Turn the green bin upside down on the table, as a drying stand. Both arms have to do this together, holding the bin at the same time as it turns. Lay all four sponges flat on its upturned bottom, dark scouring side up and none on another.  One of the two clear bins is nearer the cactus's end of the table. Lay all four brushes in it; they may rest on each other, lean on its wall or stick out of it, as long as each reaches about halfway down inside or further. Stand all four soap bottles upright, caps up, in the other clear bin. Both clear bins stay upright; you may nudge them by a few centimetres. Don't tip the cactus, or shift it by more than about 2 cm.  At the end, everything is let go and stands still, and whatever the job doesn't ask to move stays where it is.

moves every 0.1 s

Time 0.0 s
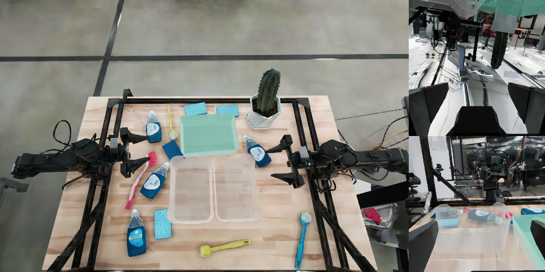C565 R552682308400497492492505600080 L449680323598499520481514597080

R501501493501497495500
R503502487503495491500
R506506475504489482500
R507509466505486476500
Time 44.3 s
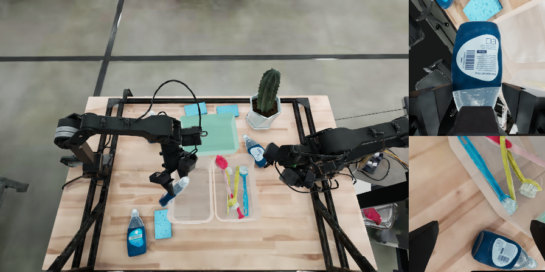C565 R561692302464593492421474555079 L479685285511567427558556560063

L528511473504535464490
L523521477505534467490
L518528479505533470490
L513530483504527476490
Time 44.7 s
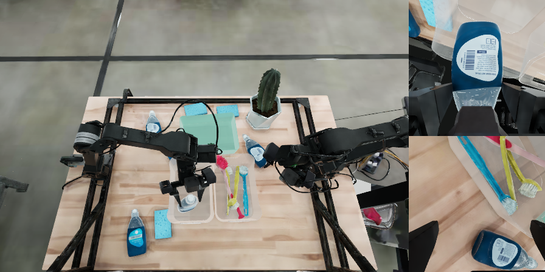C565 R561692302464593492421474555079 L487694275505567426595519524063

L510530486503523480490
L507528491502516486490
L505525494501511490490
L503518497501505495490
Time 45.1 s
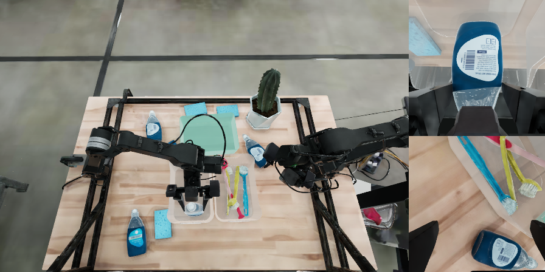C565 R561692302464593492421474555079 L489705272502568427600501503063

L501512499
L501505500
hold
hold
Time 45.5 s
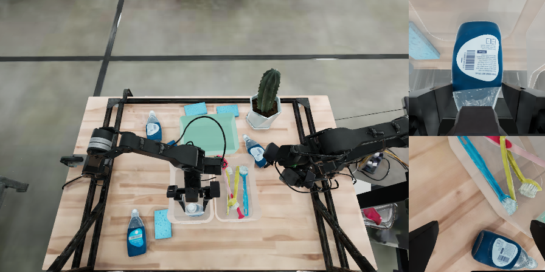C565 R561692302464593492421474555079 L489707272502568427600501503063

hold
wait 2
L500501500500500500518
L500500500500500500518
L500500501500500500514
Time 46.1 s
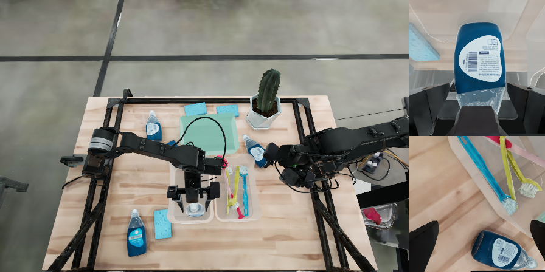C565 R561692302464593492421474555079 L489707272502568427600501503078

L500498501
L500491505500498500500
L499483510500497501500
L494475525499488509500
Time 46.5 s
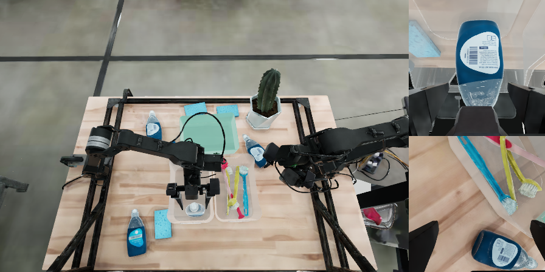C565 R561692302464593492421474555079 L489703275503568427600502507079

L488472537499479517500
L483475546499471523500
L479481549499468526500
L476488551499466526500
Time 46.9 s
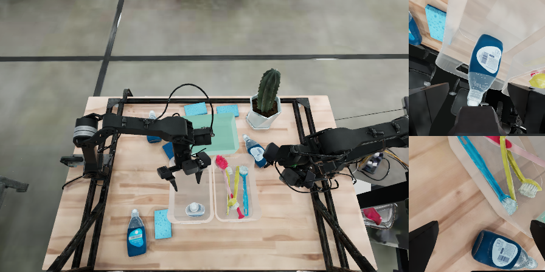C565 R561692302464593492421474555079 L482694294510570429584532544079

L475491553499465525500
L474495553500464524500
L473498553500464523500
L471501552499463522500
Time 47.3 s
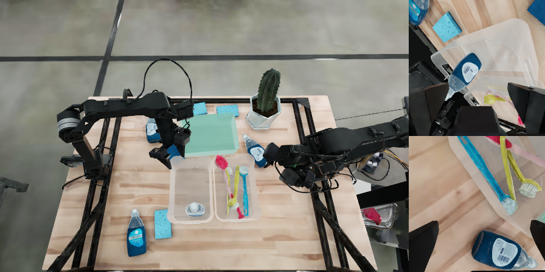C565 R561692302464593492421474555079 L472692315521575437538553576079

L472502552499463521500
L471503552499462520500
L471504551498462520500
L471506551497461520500
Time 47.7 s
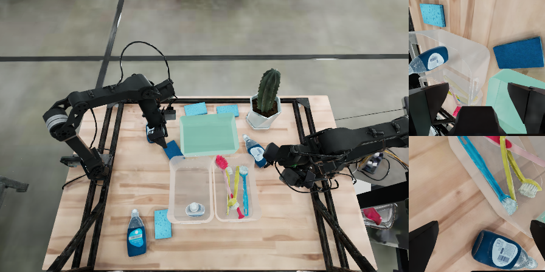C565 R561692302464593492421474555079 L461693337529581450480557580079

L471507550497461519500
L471509549496461519500
L471510549495461519500
L471513547493460520500
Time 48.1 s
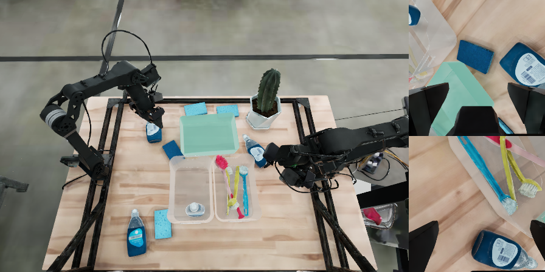C565 R561692302464593492421474555079 L448697357530587461428547551079

L472516545492460520500
L474522539490460521500
L475528534489460522500
L482532523490467520500
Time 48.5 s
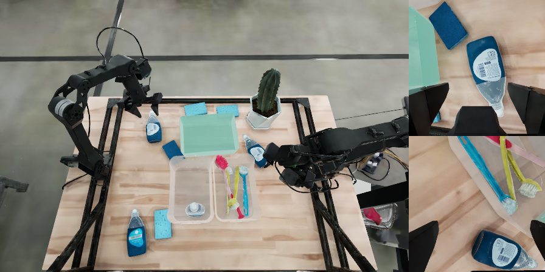C565 R561692302464593492421474555079 L438707372523591464403524498079

L488534514491474517500
L496528505494487510500
L500521501498495504500
L501510499
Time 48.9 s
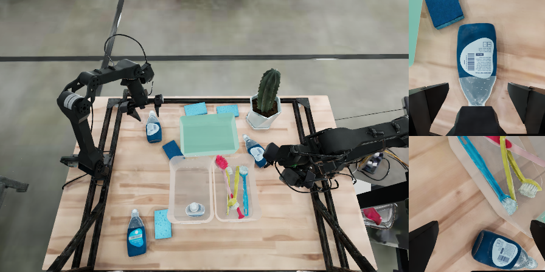C565 R561692302464593492421474555079 L436717374518591463403511480079

L500503499
hold
hold
L501509498
L502518497
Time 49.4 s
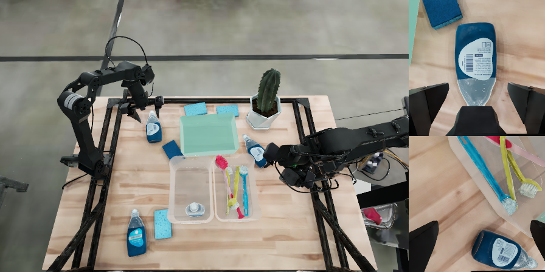C565 R561692302464593492421474555079 L436720373518591462403511480079

L503523497
L504524498
L503517499
L501511499
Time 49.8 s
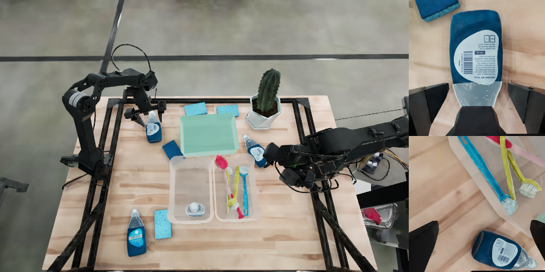C565 R561692302464593492421474555079 L437728373518591463403511481079

L501505499499500500466
L501503499499500500466
L500501500500500500477
L500501501500500500482
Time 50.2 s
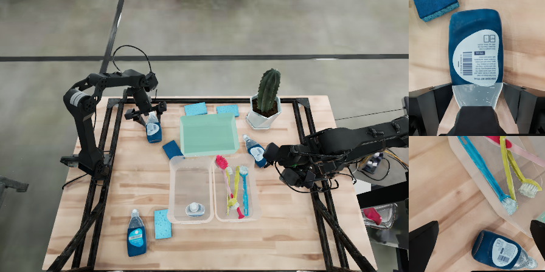C565 R561692302464593492421474555079 L437728372518591462403511480064

L500501499500499500482
L500500499500500500482
hold
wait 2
L500489500501500499490
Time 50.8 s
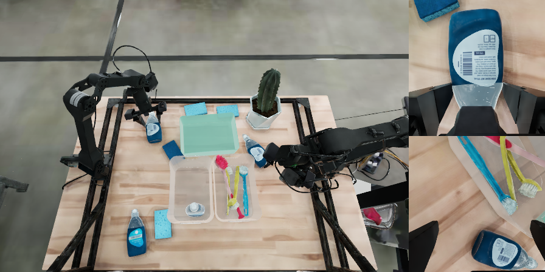C565 R561692302464593492421474555079 L437728372518591463403511480064

L499479500503500498490
L504464490512507493490
L509454479520514488490
L516452466525520486490
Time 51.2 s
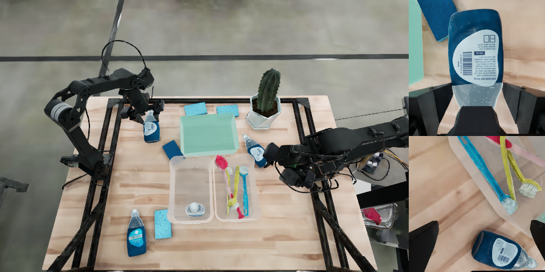C565 R561692302464593492421474555079 L440713367525594477403524496064

L521454460527522486490
L525460453525524486490
L527464450523524486490
L528467447521524485490
